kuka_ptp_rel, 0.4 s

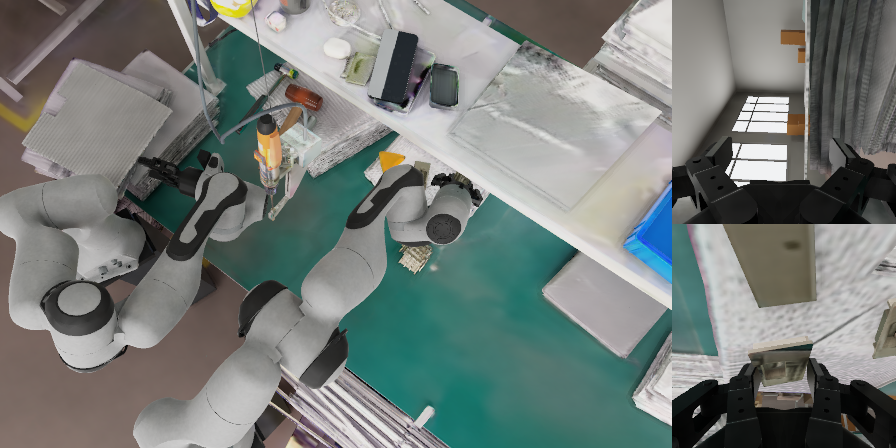R joints 14 53 -1 -74 45 165 81, 863 -117 164, 61 32 -72, -47 88 -1, 40. L joints 71 -68 -111 -147 -5 86 -76, 192 360 209, -62 79 4, -2 3 -100, 85. Camera 325 -323 1369, 16 23 -96, 83 -56 0

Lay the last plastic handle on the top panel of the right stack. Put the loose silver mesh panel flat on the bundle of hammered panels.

R: PTP_REL {A1 -0.37, A2 1.59, A3 0.84, A4 1.11, A5 0.27, A6 1.22, A7 -0.78}
R: GRIP(0.4)
L: GRIP(84.9)
